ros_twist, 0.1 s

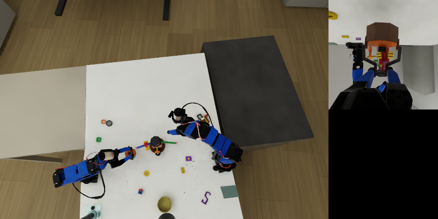R 146 -88 199, 37 54 -75, 80 -59 -3, 44. L 66 111 120, 27 -89 -36, 96 28 2, 22. Camera -25 -43 894, 33 -1 -94, -8 -100 -1

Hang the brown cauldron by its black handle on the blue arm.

right_twist: {linear: {x: 0.000, y: 0.000, z: 0.000}, angular: {x: 0.00, y: 0.00, z: 0.00}}
right_gripper: {position: 0.044}
left_twist: {linear: {x: 0.029, y: -0.013, z: 0.002}, angular: {x: -0.18, y: -0.06, z: 0.13}}
left_gripper: {position: 0.000}
